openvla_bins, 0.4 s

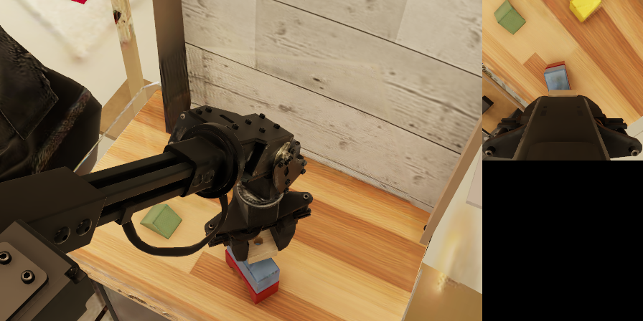R 17 77 607, 0 56 83, 94 -27 19, 29. Camera 636, 0 -56 -83

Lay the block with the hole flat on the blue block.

129 129 128 128 128 128 96
